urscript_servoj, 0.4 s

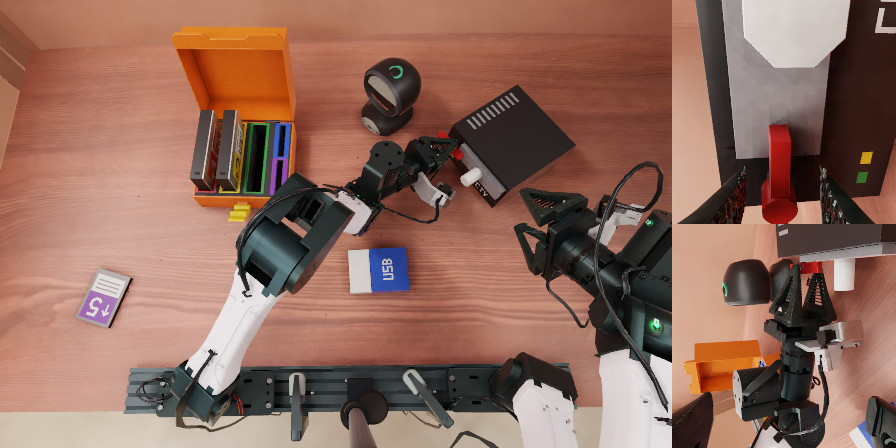R joints -24 45 35 -33 -41 58, 257 -247 212, 78 37 -51, -46 -22 -86, 72. L joints -39 145 79 56 20 94, 444 -185 66, 50 -85 -15, -7 13 -99, 37. Camera 58 28 787, 31 1 -95, -1 -100 -2
servoj([-0.4144, 0.7805, 0.6158, -0.5772, -0.7211, 1.0209]) # right
rq_move(55) # right
servoj([-0.6853, 2.5222, 1.3750, 0.9787, 0.3565, 1.6396]) # left
rq_move(150) # left

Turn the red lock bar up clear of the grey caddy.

rq_move(54) # right
servoj([-0.6829, 2.5237, 1.3768, 0.9803, 0.3405, 1.6296]) # left
